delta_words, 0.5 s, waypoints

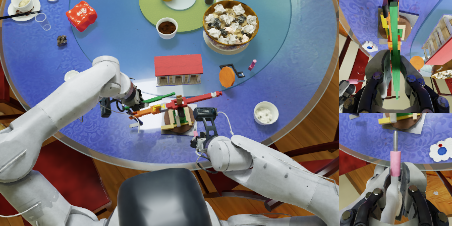R 88 905 247, -29 86 42, 96 26 11, 14. L -109 903 382, 30 95 6, -18 -1 98, 12. Camera 1139, -1 93 36, 100 1 0

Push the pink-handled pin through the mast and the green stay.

R left 48 up 6 near 4 tipaway 2 ccw 2 tipleft 4 close 14 L right 1 tipaway 0 close 12
